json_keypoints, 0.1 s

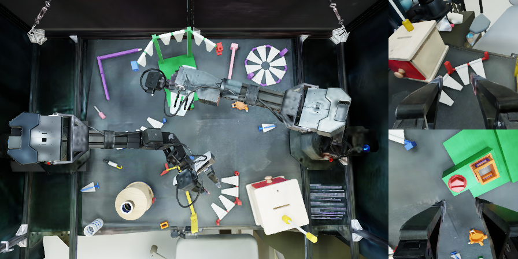R 152 15 108, 0 1 -100, 96 -27 0, 39. L -149 -69 114, -72 -63 -30, -56 78 -29, 37. Camera -20 6 857, 9 -2 -100, -1 -100 2
{"right": {"points": [151.7, 14.1, 228.3, 123.6, 23.3, 108.2, 180.8, 7.0, 108.3]}, "left": {"points": [-62.7, 6.6, 149.5, -164.9, -46.8, 105.7, -132.8, -91.2, 122.4]}}

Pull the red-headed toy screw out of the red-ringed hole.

{"right": {"points": [151.3, 14.5, 224.9, 123.3, 22.6, 104.9, 179.7, 6.5, 105.0]}, "left": {"points": [-69.3, 7.4, 151.7, -174.3, -41.9, 109.9, -144.0, -87.2, 125.8]}}
